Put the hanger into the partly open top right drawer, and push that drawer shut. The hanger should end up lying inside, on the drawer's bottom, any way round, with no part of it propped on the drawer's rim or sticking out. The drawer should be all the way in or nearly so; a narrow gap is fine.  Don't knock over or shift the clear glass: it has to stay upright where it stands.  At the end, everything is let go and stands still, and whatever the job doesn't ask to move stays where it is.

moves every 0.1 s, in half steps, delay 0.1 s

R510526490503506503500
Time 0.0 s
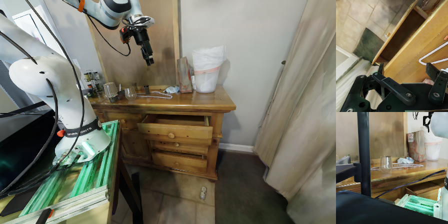C527 R476509417519598493464513593087e374425344

R520552481505514506500
R531576471508520509500
R529564476508518506500
R533568474508518506500
R535570476510520505500
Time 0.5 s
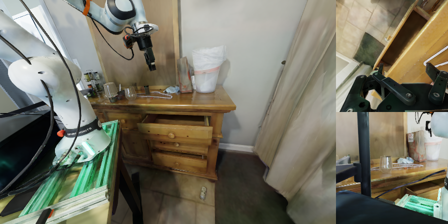C527 R479517413514599493470511595087e377424345

R538580473511524506500
R529562478510518505500
R530564477510520507500
R533568477511522506500
R538578473511524506500
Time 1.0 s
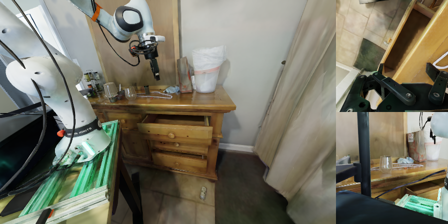C527 R483530408509599496480506598087e384422348

R529562478508518506500
R530566477508520506500
R533570477508522506500
R538580473511524506500
R530564477510518505500
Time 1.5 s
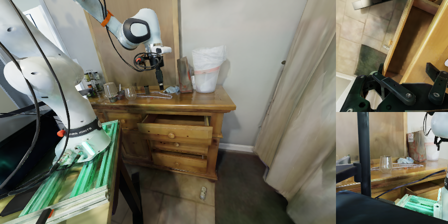C527 R488542404505600499491501600087e394421352

R532568476508520506500
R535570476508520506500
R539578472510524507500
R530562477508520506500
R532566476508520506500
